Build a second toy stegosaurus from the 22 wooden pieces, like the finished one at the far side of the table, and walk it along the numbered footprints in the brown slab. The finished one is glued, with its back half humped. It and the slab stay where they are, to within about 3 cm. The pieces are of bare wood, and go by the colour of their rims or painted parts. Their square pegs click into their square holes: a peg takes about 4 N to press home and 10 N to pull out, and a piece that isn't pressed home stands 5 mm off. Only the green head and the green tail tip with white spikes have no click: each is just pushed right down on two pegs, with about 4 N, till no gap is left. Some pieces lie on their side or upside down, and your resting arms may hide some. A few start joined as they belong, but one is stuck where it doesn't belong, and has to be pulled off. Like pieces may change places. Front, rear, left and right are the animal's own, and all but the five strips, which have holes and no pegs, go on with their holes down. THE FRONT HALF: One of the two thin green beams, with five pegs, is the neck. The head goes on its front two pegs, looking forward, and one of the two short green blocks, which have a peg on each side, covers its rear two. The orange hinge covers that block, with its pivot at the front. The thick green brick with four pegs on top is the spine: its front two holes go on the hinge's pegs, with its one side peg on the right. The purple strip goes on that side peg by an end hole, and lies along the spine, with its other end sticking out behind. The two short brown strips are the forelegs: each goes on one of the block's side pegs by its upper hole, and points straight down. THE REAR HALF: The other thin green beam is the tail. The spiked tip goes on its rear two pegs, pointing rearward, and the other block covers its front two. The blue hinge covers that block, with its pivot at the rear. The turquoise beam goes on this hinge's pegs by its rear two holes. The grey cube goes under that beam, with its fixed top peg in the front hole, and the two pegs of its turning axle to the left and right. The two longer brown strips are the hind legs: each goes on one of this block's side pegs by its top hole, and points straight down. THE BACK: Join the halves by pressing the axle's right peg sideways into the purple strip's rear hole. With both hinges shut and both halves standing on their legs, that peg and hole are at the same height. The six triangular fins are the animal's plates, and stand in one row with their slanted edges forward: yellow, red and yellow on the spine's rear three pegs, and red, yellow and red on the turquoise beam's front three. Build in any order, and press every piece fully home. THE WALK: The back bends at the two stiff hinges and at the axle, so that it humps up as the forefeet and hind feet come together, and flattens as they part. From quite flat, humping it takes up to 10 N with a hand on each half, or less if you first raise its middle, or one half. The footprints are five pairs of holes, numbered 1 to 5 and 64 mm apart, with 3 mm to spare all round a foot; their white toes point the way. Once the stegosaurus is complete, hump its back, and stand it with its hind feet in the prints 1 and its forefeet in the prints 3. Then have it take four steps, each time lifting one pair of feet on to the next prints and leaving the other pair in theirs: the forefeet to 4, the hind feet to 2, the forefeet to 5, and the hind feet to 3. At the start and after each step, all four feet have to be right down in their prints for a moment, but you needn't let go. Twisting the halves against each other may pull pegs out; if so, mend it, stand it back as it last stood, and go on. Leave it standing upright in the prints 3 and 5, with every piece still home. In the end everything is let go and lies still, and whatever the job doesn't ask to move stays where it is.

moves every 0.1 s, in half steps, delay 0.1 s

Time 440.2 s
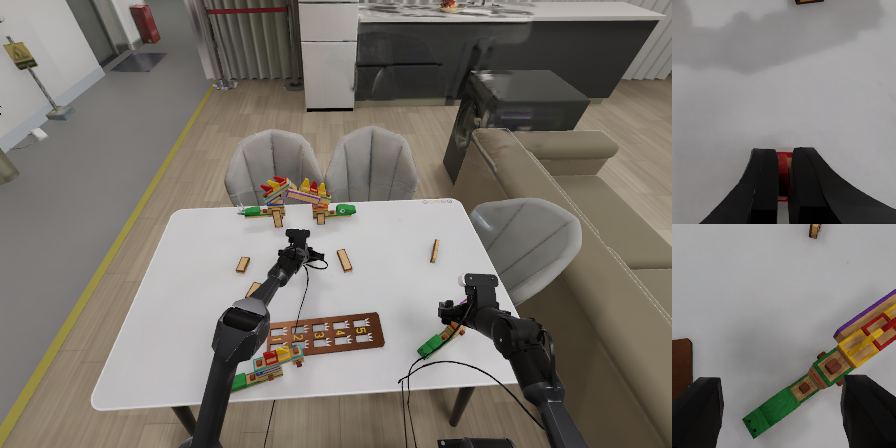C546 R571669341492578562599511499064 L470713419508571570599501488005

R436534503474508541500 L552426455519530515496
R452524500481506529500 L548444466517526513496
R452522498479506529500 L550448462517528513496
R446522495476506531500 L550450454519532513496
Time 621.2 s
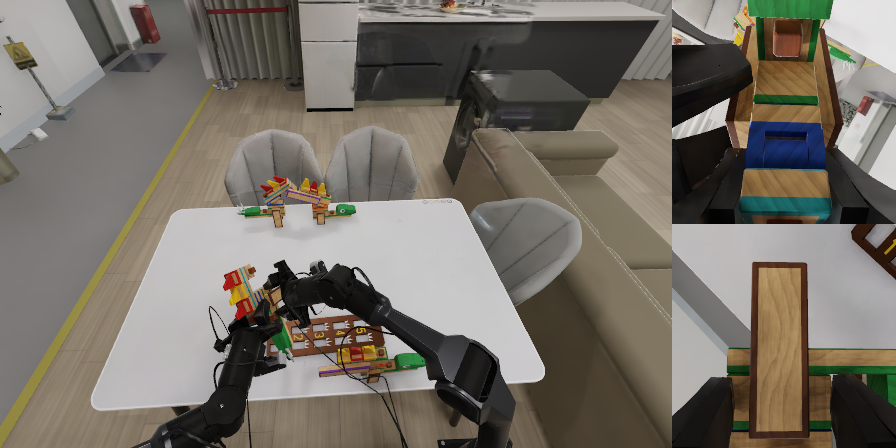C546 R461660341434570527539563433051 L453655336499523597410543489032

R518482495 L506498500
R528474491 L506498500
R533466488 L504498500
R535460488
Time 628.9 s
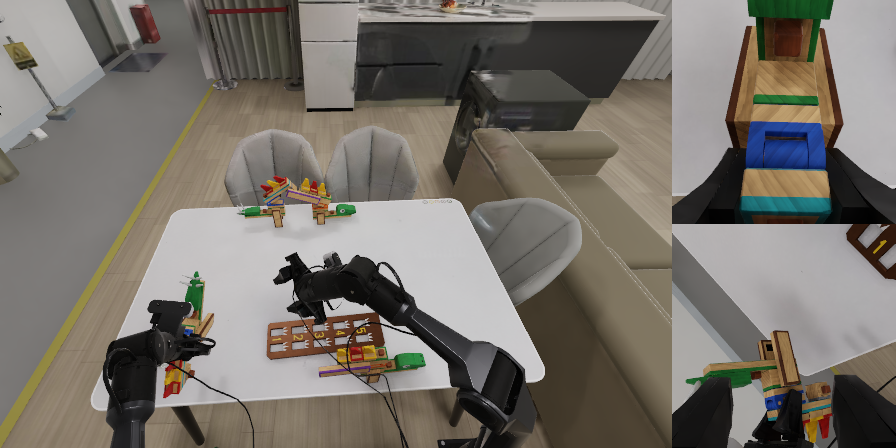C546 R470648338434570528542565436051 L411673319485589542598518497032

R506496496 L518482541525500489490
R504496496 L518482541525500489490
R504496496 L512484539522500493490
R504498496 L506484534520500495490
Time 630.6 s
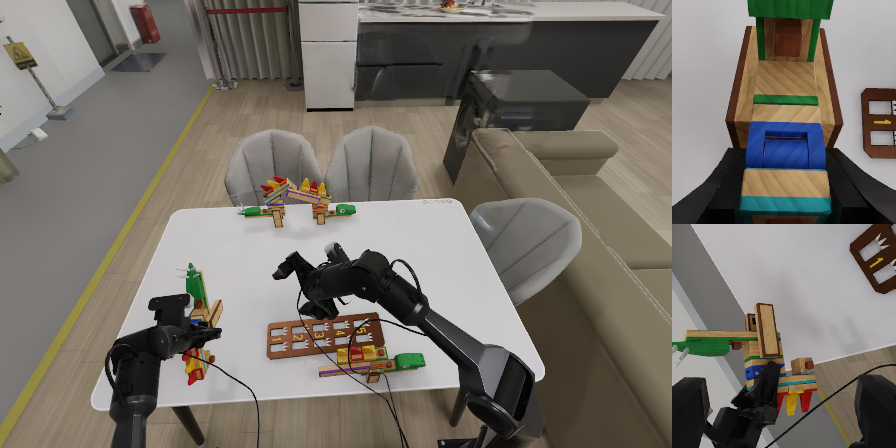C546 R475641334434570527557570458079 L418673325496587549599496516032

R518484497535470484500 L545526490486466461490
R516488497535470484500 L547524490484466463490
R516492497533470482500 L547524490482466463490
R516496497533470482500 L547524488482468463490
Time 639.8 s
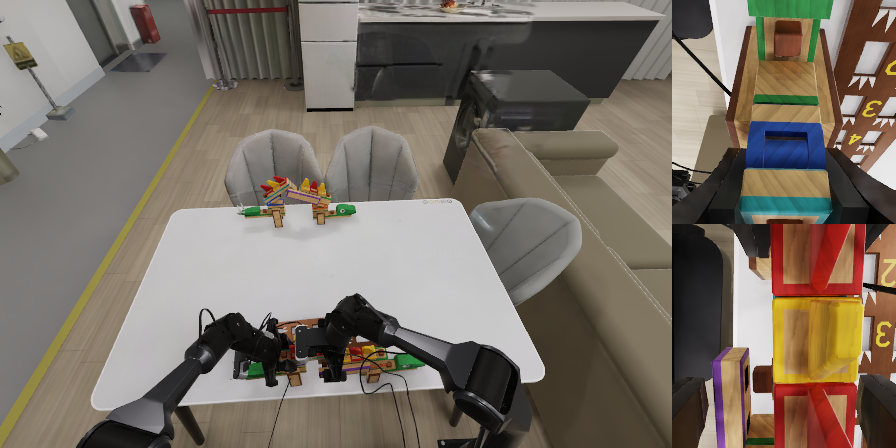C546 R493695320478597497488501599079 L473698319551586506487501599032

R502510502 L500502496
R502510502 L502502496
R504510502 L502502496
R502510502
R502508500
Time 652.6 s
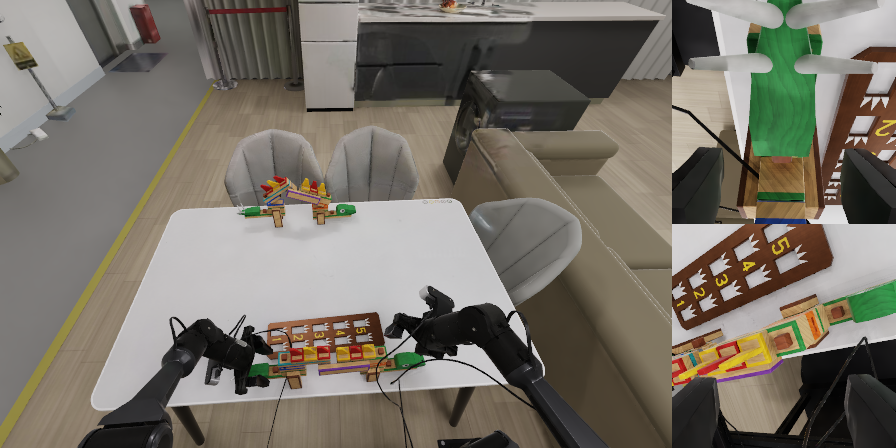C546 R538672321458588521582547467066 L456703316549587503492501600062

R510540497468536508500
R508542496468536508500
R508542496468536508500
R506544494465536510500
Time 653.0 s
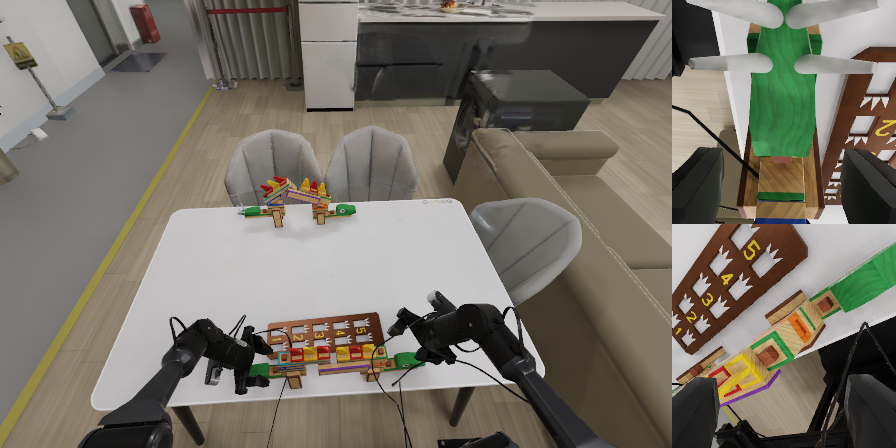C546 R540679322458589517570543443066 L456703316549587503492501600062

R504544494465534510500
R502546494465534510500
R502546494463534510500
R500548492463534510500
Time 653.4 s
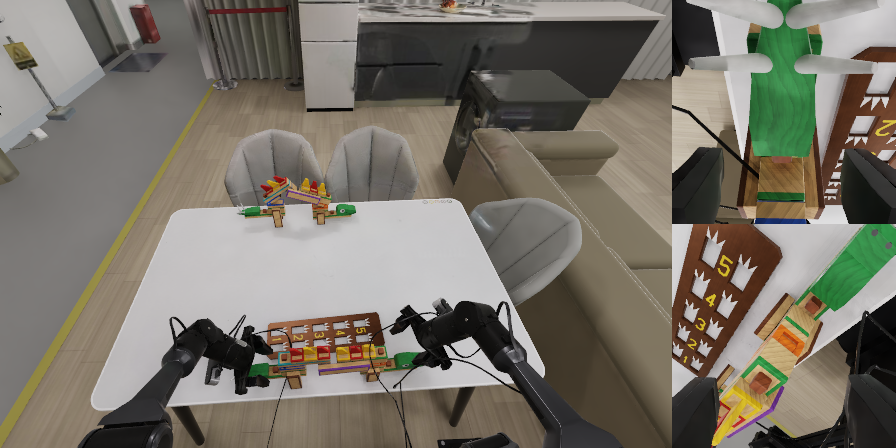C546 R541686324457589512553536423066 L456703316549587503492501600062

R499550490461532510500
R497552488461532510500
R495552488459530510500
R495552486462528508500
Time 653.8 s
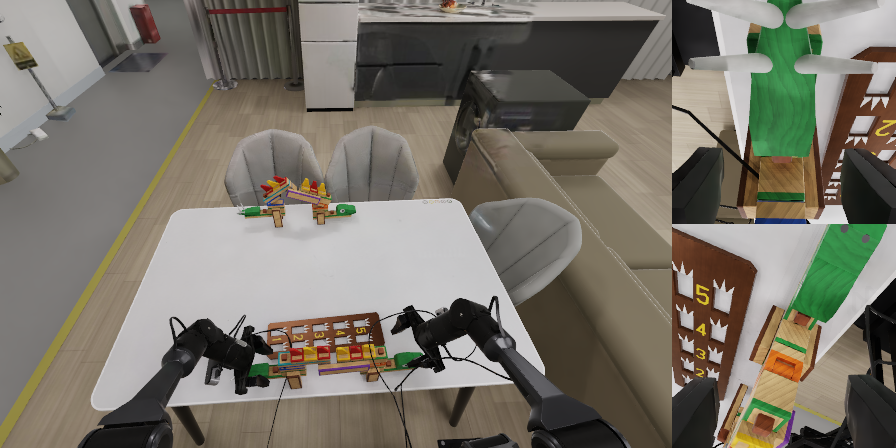C546 R541694326455589505534523409066 L456703316549587503492501600062

R493550484464526508500
R491546482468522508500
R491540480472518509500
R491524476478510507500
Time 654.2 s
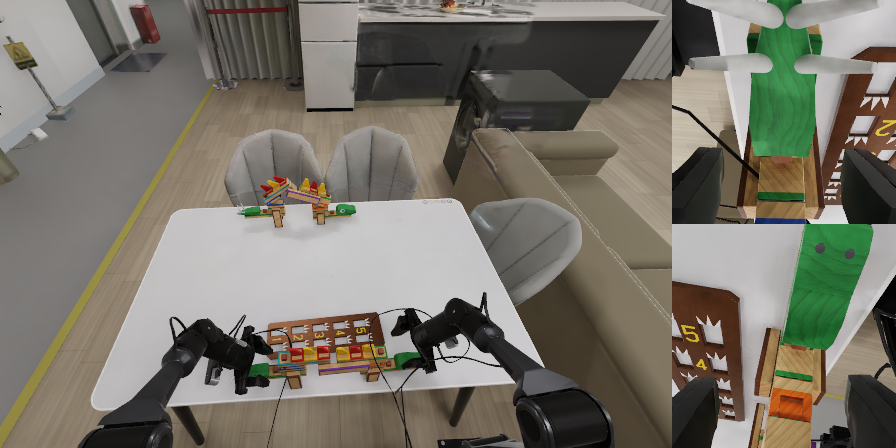C546 R541703328454589502518511402066 L456703316549587503492501600062

R489520473480506507500
R489518473482504505500
R489520471482504505500
R490512469484500505500
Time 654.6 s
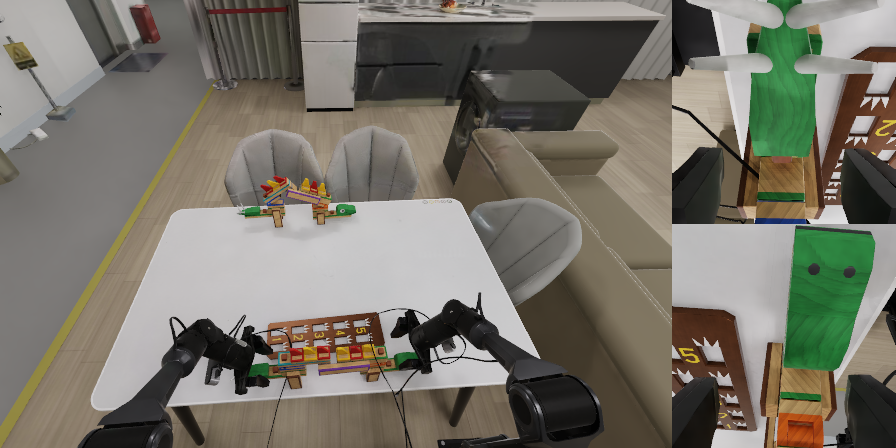C546 R541707328453588500512507401066 L456703316549587503492501600062

R490508469486498505500
R488508469486496505500
R488512467486496505500
R486512467486496505500
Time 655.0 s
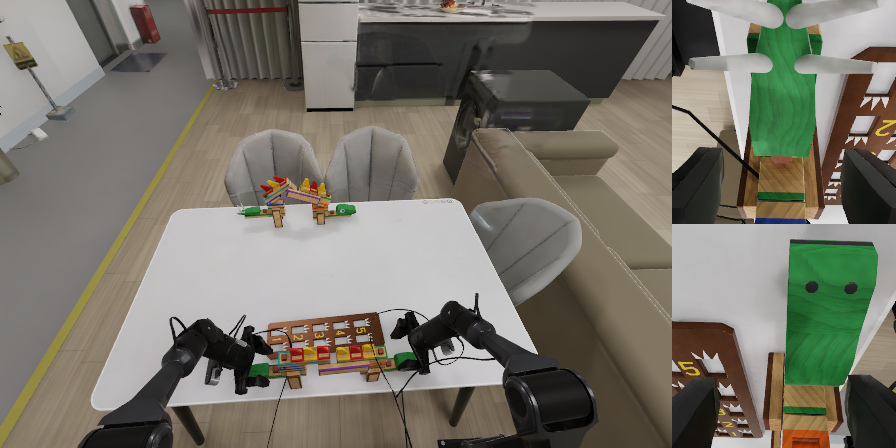C546 R541709328453588500508505400066 L456703316549587503492501600062

R486508465488494505500
R486502465490492505500
R486496465490490507500
R486494465490490507500
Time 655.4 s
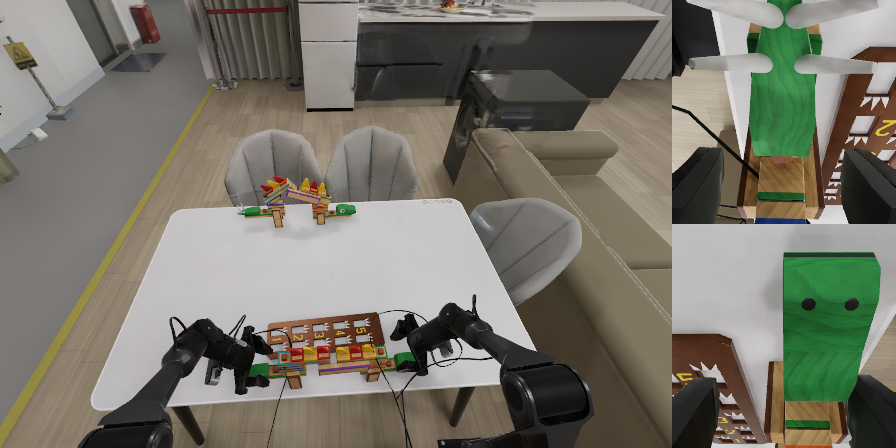C546 R541711328453588500507504400066 L456703316549587503492501600062

R488494465490490505500
R488494465488490505500
R490494469490490505500
R491494476492492504500
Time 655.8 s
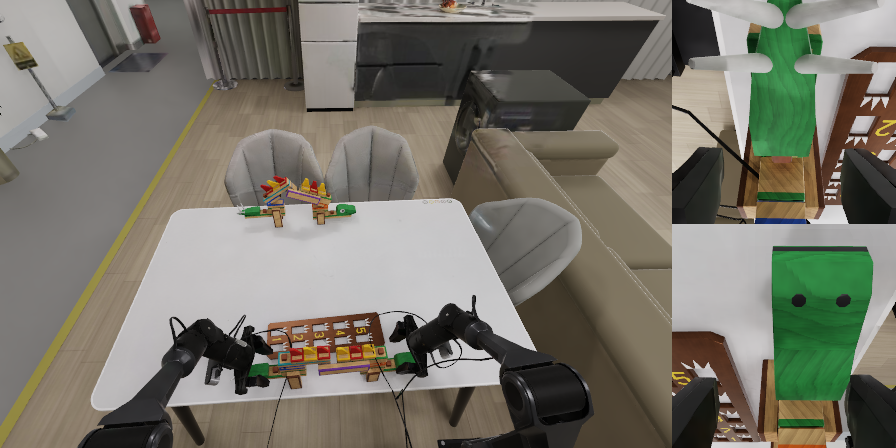C546 R540711326452588497509501400066 L456703316549587503492501600062

R495496484496496502500
R496496492
R500496496
hold
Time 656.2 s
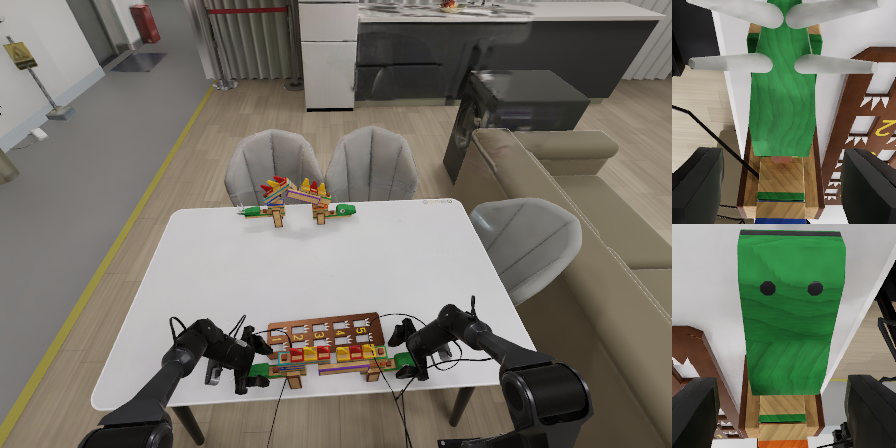C546 R539711324451587494511499401066 L456703316549587503492501600062

hold
hold
hold
hold
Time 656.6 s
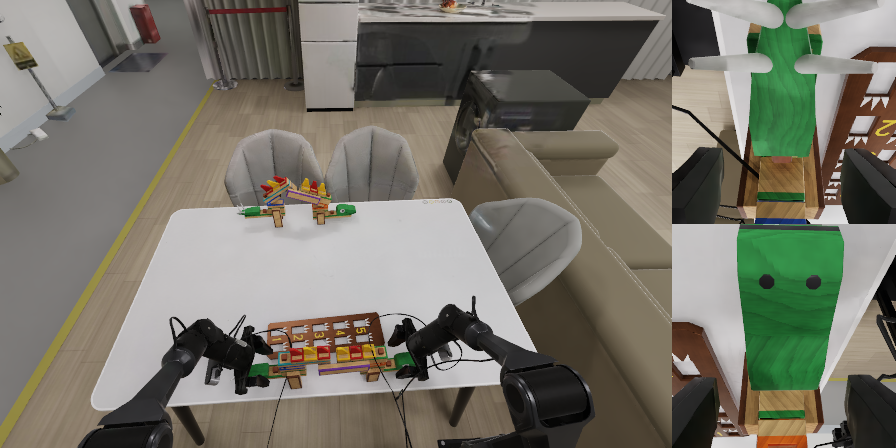C546 R539710324451587494511499401066 L456703316549587503492501600062

hold
R496508500 L504508500
R490514499 L510518501
R484524499 L514526503
R484532501 L514534503
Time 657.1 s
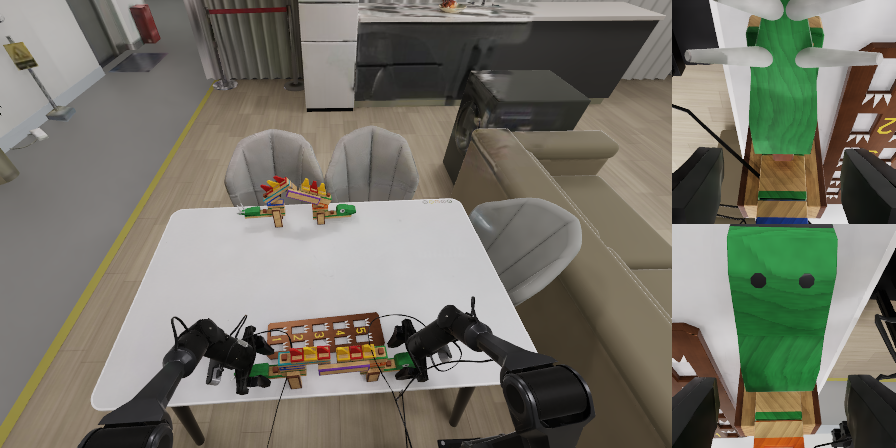C546 R538711323451587494511499401066 L457704316550587503492501600062

R488528503 L510530503
R490526503 L508528502
R490524503 L506526500502498500500
R490526503 L506526500
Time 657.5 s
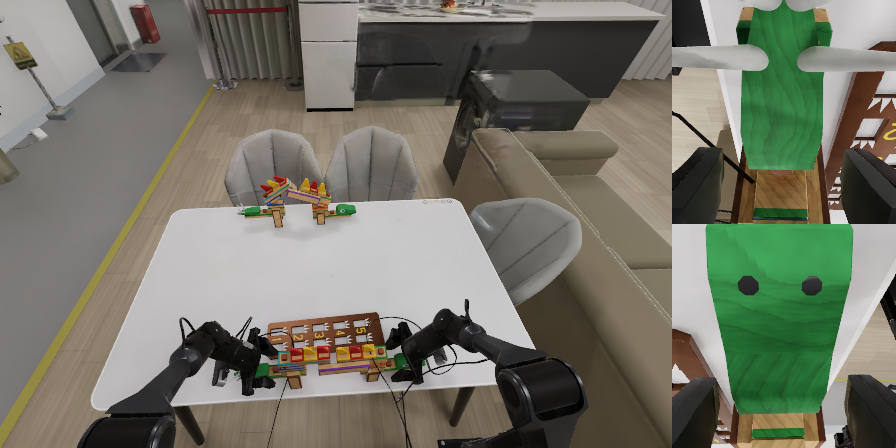C546 R536715323451587494510499401066 L459708317550587503492501600062

R492524504 L506524500
R492522504 L506522500
R492522502 L506522500
R494520502 L504522498
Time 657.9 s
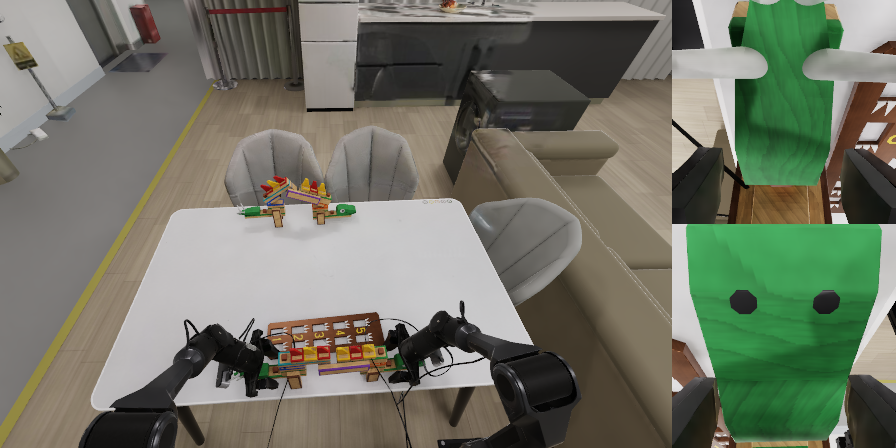C546 R535717323451587494510499401066 L461710317550586504491500600062

R496516502 L500518498
R498512502 L498514498
R500510502 L496510498
R500508500 L496510498
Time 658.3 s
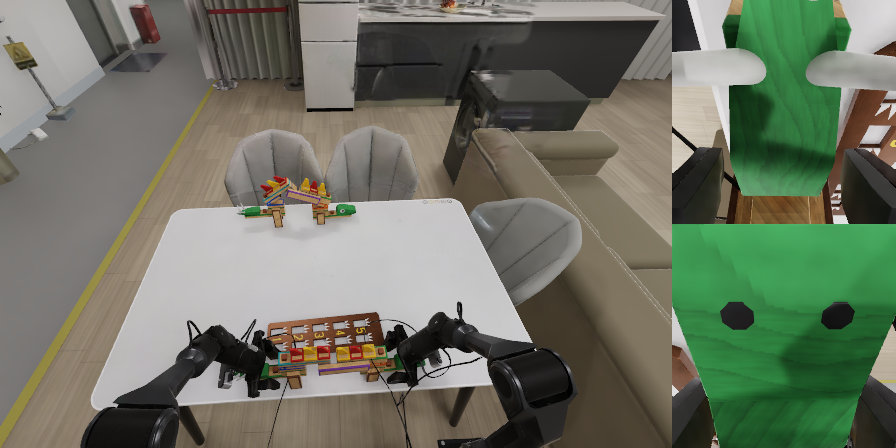C546 R534718323451587495510500401066 L461711317550586504491500600062

R500508500 L496510498
R500506500 L496510498
L496508498
L498504500
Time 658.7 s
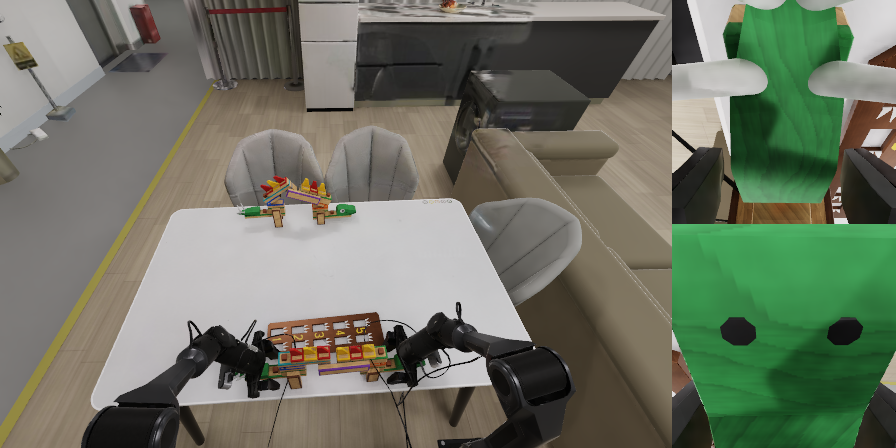C546 R534719323451587494511500401066 L461712317550587504491500600062

hold
hold
R500498500500500502460 L500500500500500500460
R500496500500500502460 L500500500500500500460
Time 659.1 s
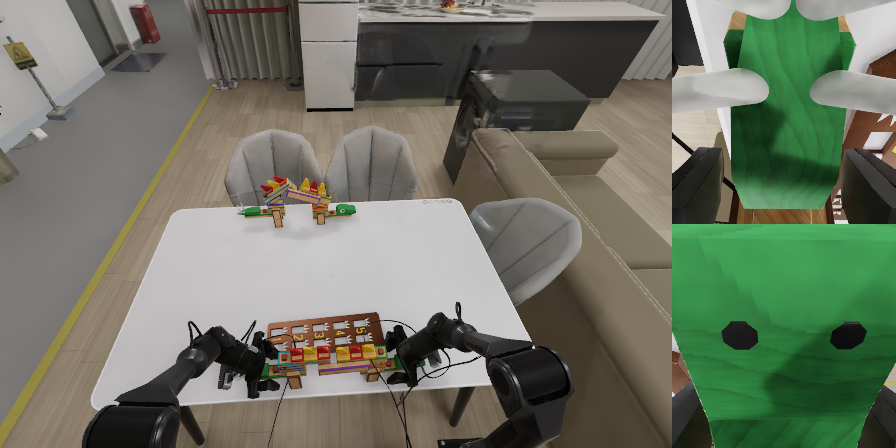C546 R534719323451587494511500401052 L461712317550587504491500600049

R500496500500500500460 L500500500500500500460
R500496500500500500468 L500500500500500500470
R500496500500500500470 L500500500500500500470
R500496500500500500470 L500500500500500500470
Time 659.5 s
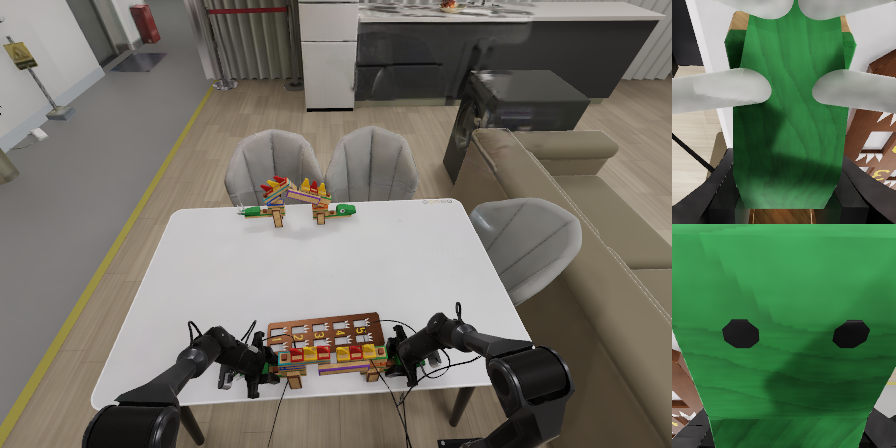C546 R534719323451587495511500401031 L461712317550587504491500600031

R500488498500502500470
R500478496
R498464496 L498498500
R498452498 L498496502
R492440498 L498488502
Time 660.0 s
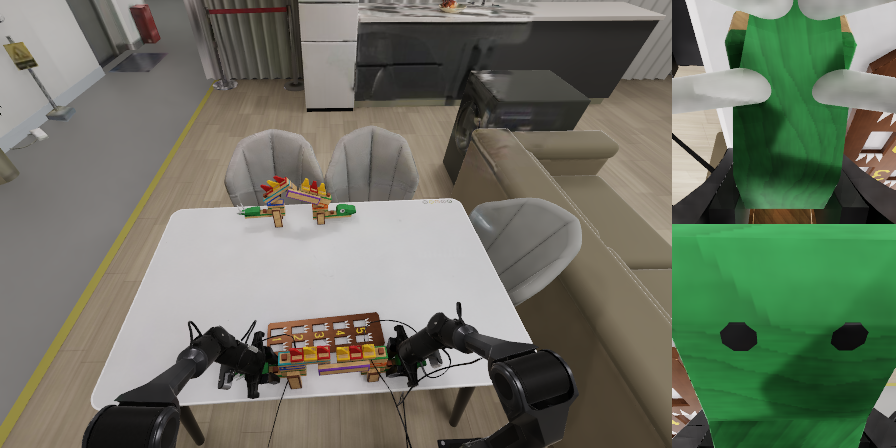C546 R535717322453588495509499400031 L461712317550587504491500600031

R488432501504500504490 L498480500
R480440501 L498472500
R472450501 L500466502
R465460510 L497466510
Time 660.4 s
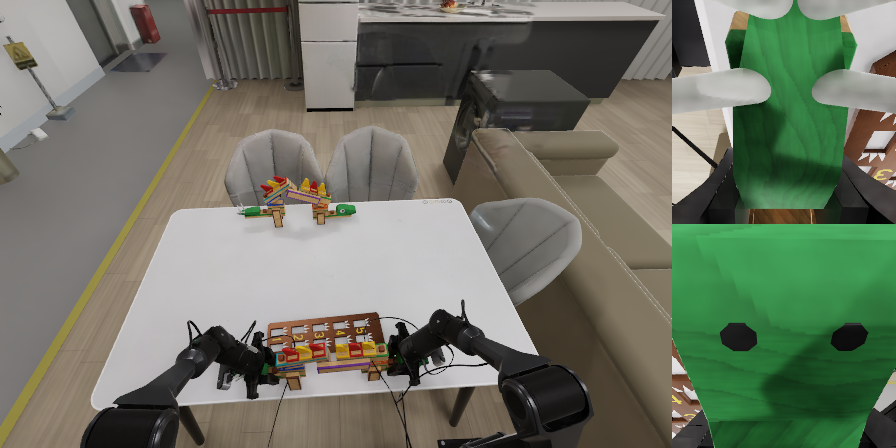C546 R534711322453588495509499400031 L460711316549587503492501600031

R459466516502500506490 L497466514
R449474525502500506490 L495470524
R440484531502498506490 L493472528502500496490
R426490542502498506490 L488476539
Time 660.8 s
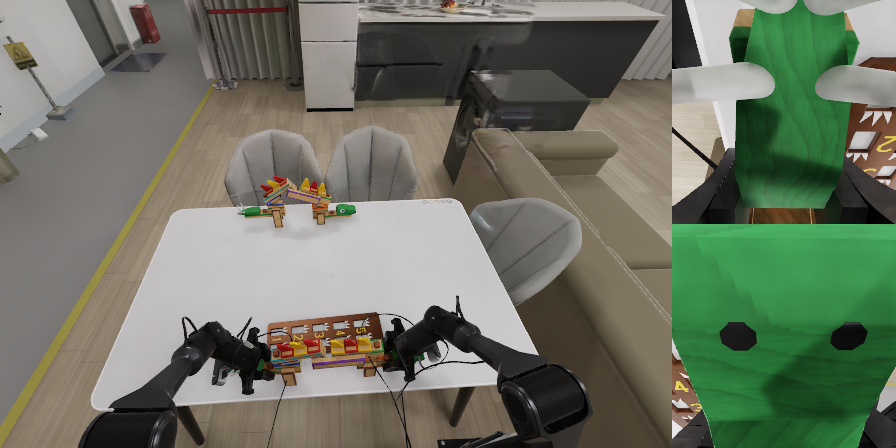C546 R530710325454589495510499400031 L457709319547588504491500600031

R415490554502500508490 L483478549500498494490
R434486545504502508490 L488480541
R436484547506502506490 L484480543
R431484553506500506490 L478478547
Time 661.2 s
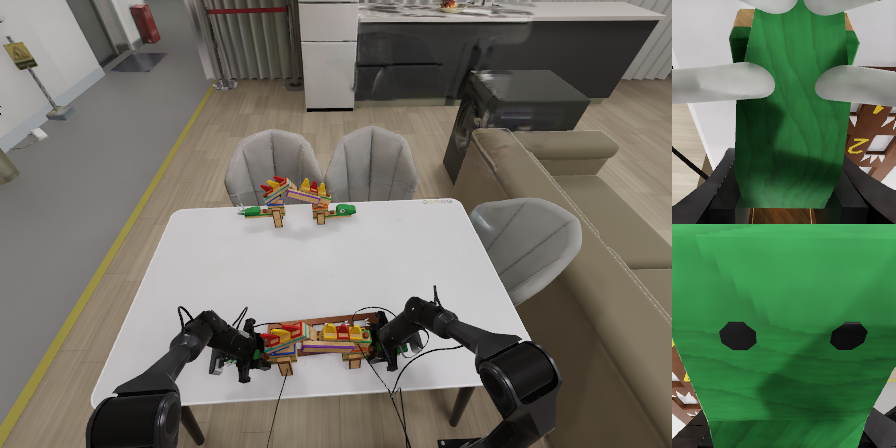C546 R520712330453588493510498401031 L454708325548587504489501599031

R440482547506500506490 L480478541
R435480551508500506490 L478478543
R431478553508500506490 L476478545
R438476547508500506490 L480476541504500498490
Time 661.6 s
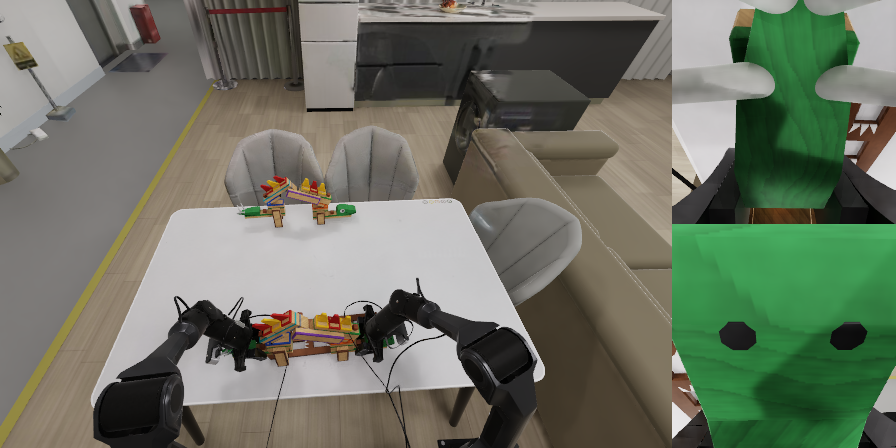C546 R511714337453588492511497401031 L450708332549587504489502599031

R440472543508500506490 L482474535506502498490
R446468537508500506490 L485474529
R448466535508500506490 L487474527
R452462532508502506490 L489474523
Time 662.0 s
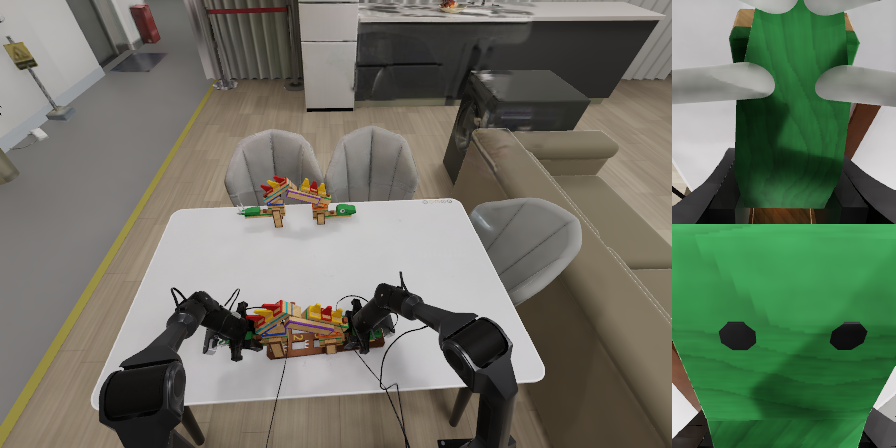C546 R504716342453588492512497401031 L447707337549587504488502599031

R463460526508502506490 L493476516
R471460525510502506490 L493476516
R475458527510502508490 L493478518
R474458531510502508490 L493478520
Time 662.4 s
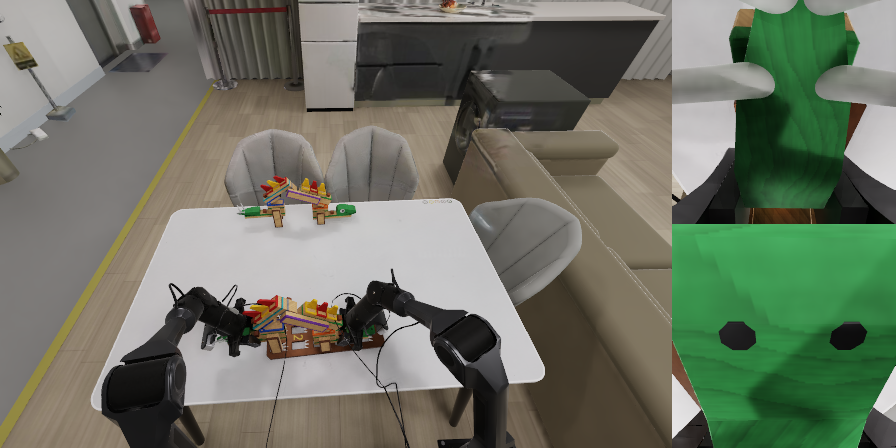C546 R501716344454588491511496401031 L445707339549587504488502599031

R477456527510500508490 L495476514
R477456527510500508490 L495478514
R479458527512502509490 L495478514506502498490
R481462525512502507490 L497482512506502498490
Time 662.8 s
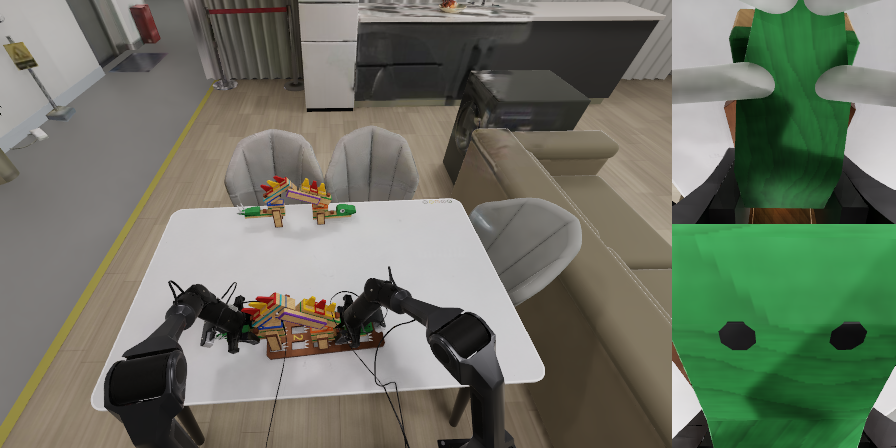C546 R500717345454588490512496401031 L444708341549587504488502599031

R483464523512502507490 L498482508506502498490
R485462521512502507490 L500480506506502498490
R485462519512502507490 L500478508506502500490
R485462519512502507490 L502478508508502500490
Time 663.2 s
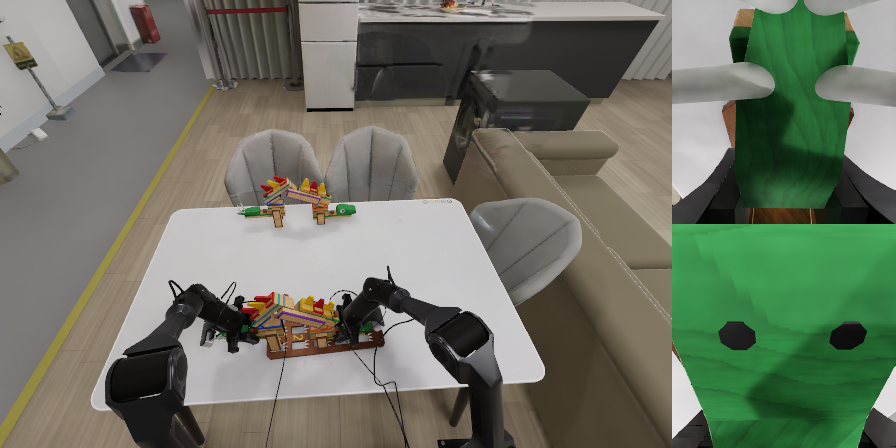C546 R499717346454588491512496401031 L444708341549587503488503599031

R487462519512502507490 L502476508508502498490
R487462519512502507490 L500476508508502498490
R487466517510502506490 L500478508506502500490
R489468513508502506490 L502480504
R492474510506502506490 L504486500
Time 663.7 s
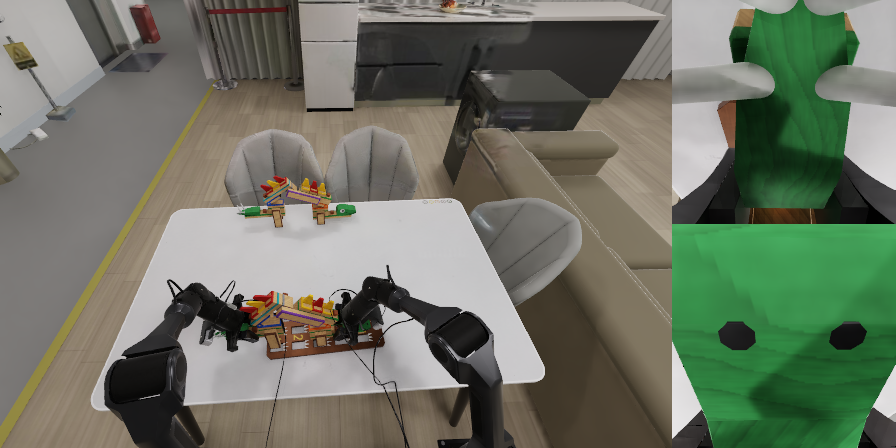C546 R498715347453588493512498401031 L443707342549587506488500599031

R496482506504502504490 L502494498
R498488506
R498492504
R498496502
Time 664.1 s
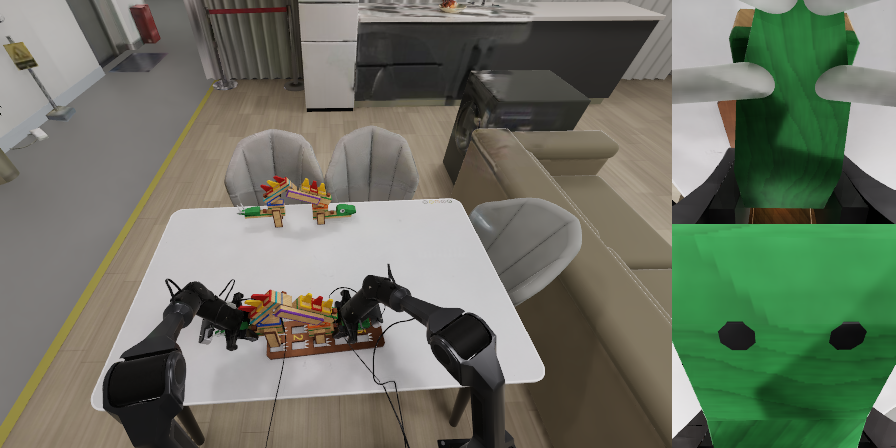C546 R498713348452588494512500401031 L443706342549587506489500599031

hold
hold
hold
hold
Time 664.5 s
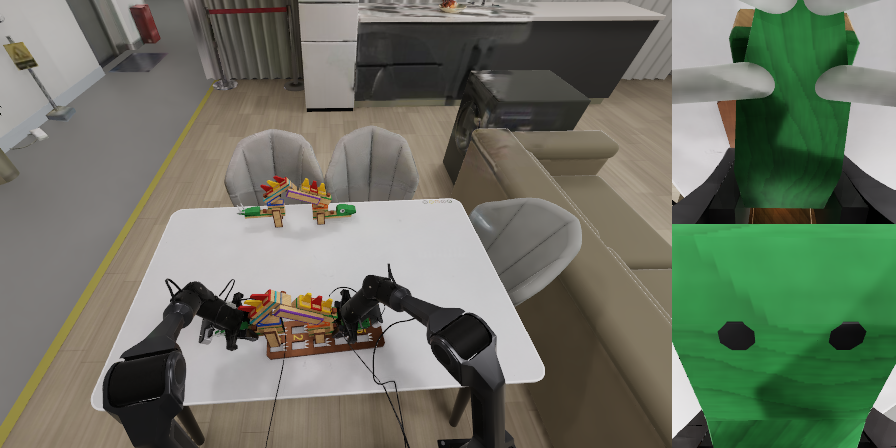C546 R497713348452587494512500401031 L443706342549587506489500599031

hold
R498512500 L502514500
R498520502500500502490 L504524500
R500524502 L504530500
R502526500 L504530498
R506528496 L504526496
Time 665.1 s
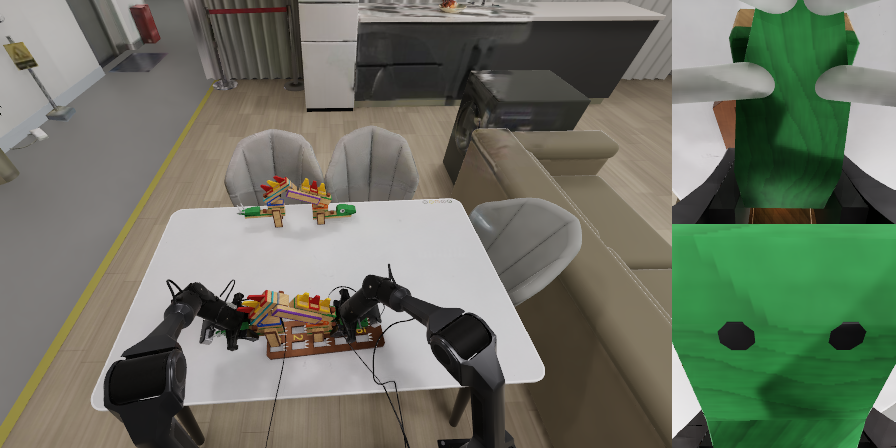C546 R496713348449586495512501401031 L443708342549587506488499599031

R508530496 L504524494
R508530496 L504524496
R508532496 L504526496
R508534496 L504526494
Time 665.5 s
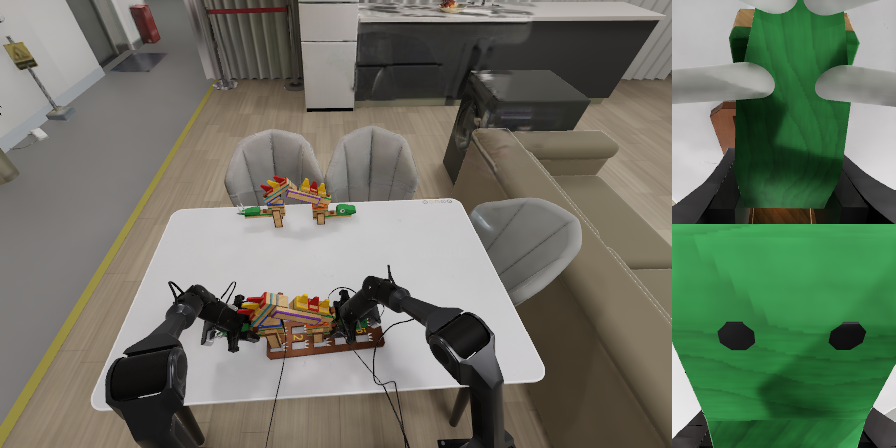C546 R496714348449586495512501401031 L443710343549587506489499599031

R508536496 L504522494
R508536496 L502520494
R508534494 L500518496
R510532495 L500516498
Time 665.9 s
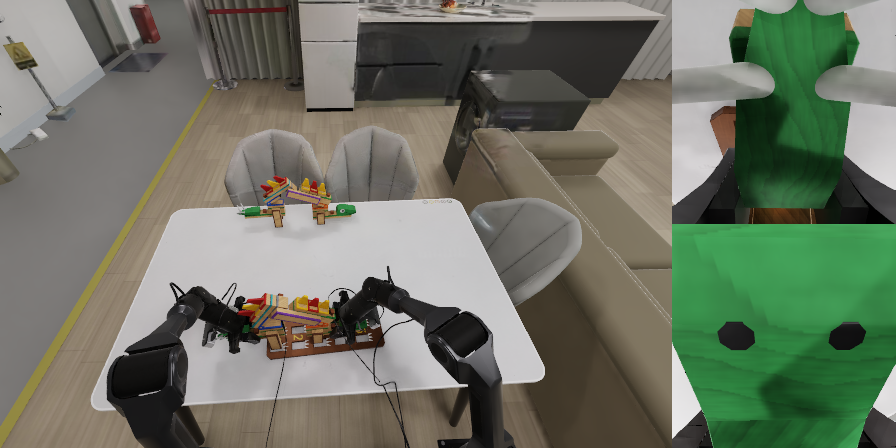C546 R496716348449586495512502401031 L443711342549587506488500599031

R510530495 L502512498
R510528495 L502510496
R510526495 L502508496
R510524495 L502506498
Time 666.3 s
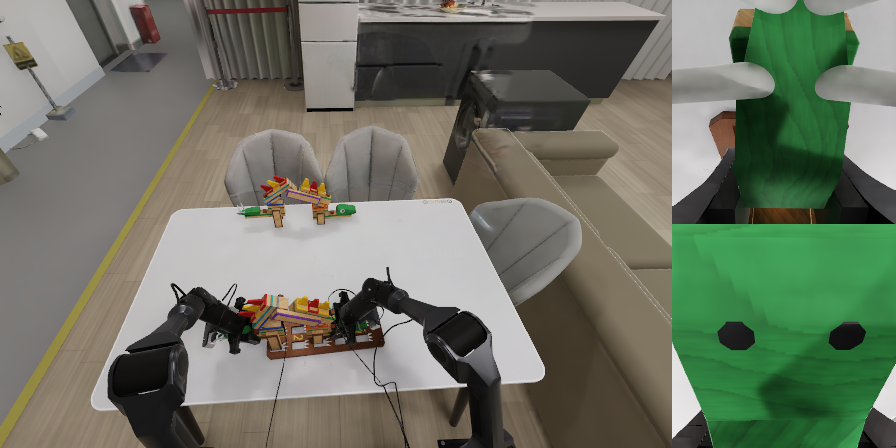C546 R496717348449586495512502401031 L443712342549587506488500599031

R510524495 L502506498
R510522495 L502506498
R508516496 L502506498
R506512496 L502504498
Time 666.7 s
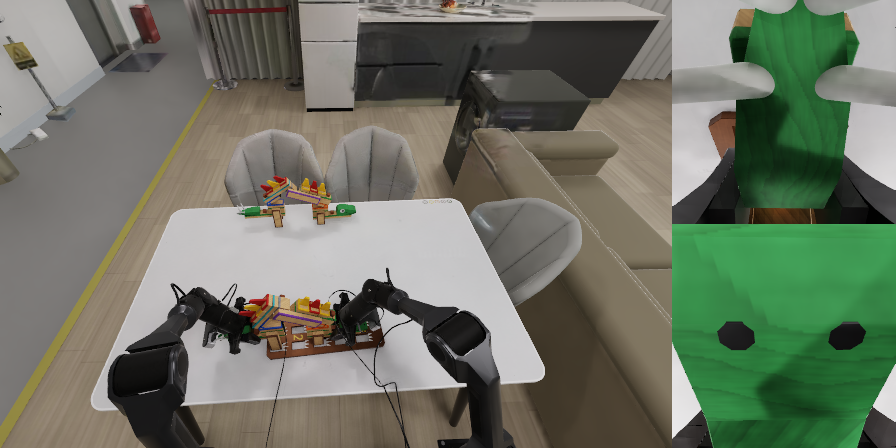C546 R496718348449586495511501401031 L444712342549587506488500599031

R506510498 L502504496
R504510498 L502504498
R504508498 L500504498
R502504498 L500504496
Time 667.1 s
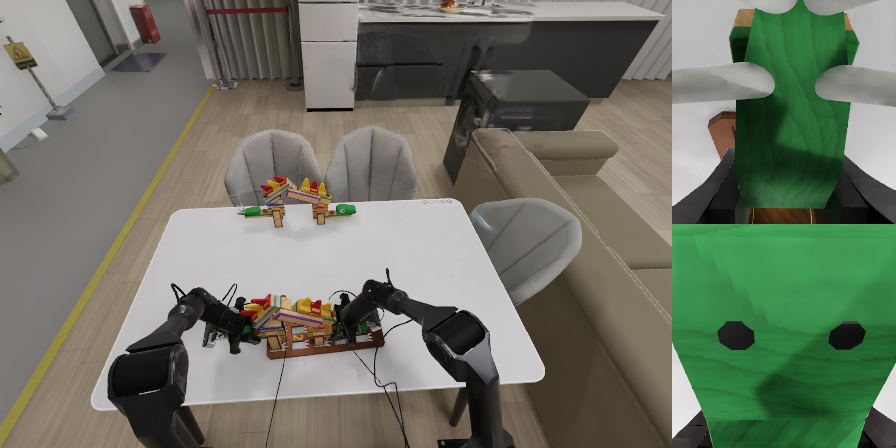C546 R497719348450586494511500401031 L444712342549587506488499599031

L500504498
L500504498
R498486502502500502490 L500504496
R494474504504500502490 L500504496
R494468504 L500504496
R494458506506502504490 L500504496
R492454506 L500504498
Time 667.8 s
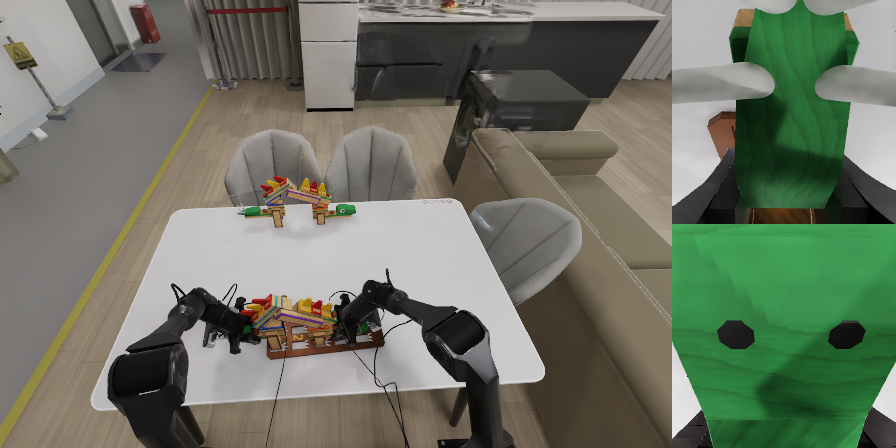C546 R497719348451587495511501401031 L444712342549587507488499599031

R492452504504500504490 L500504496
R492458500 L500504496
R492464500502500502490 L500504496
R492470500 L500504496
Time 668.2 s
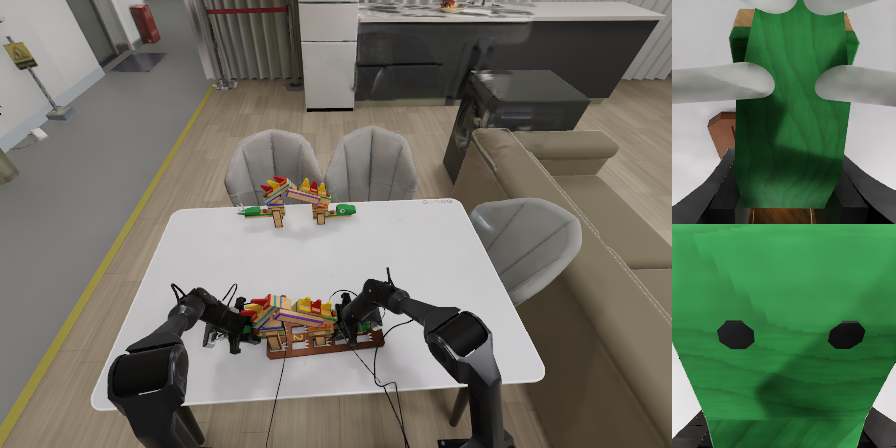C546 R498718348452587495511500401031 L444712342549587507489499599031

R492476500500498502490 L500504496
R490476499 L500504496
R490476499 L500504496
R490476499 L500504496
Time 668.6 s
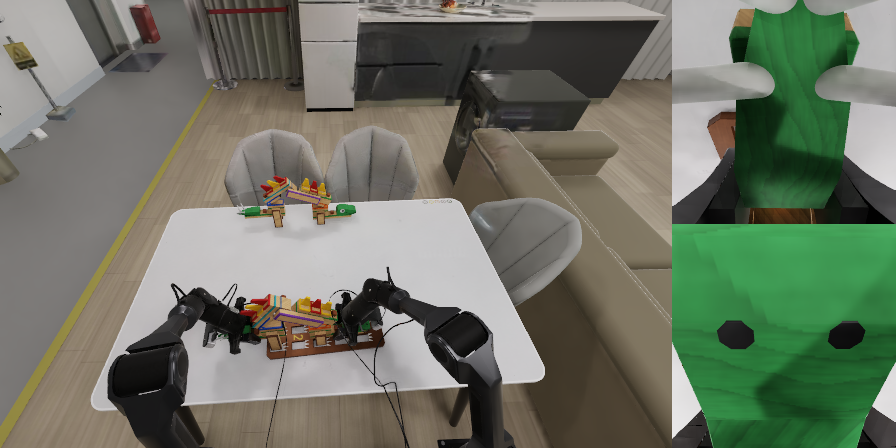C546 R498717348452588495511500401031 L444712342549587507489499599031

R490476501 L500504496
R490476501 L500504496
R490476501 L500504496
R490480499 L500504498
R492484500 L500504496
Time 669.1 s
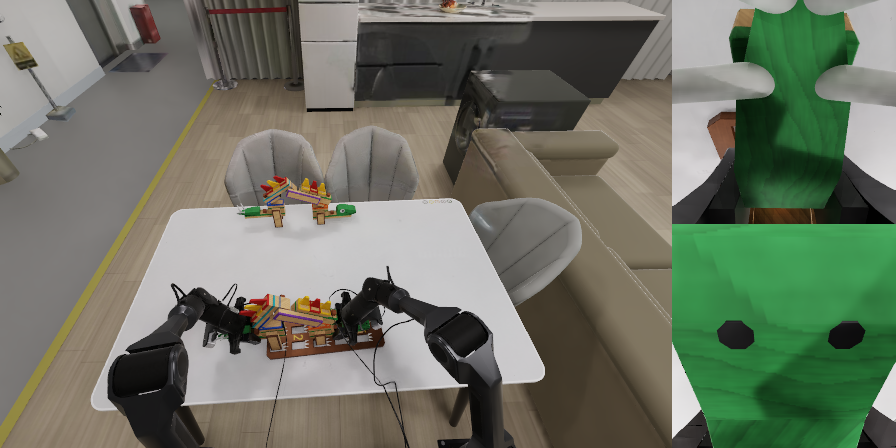C546 R498716348452588494512500401031 L444712342549587507489499599031

R494486502 L500504496
R496490502 L500504496
R498494502 L500504496
L500504496
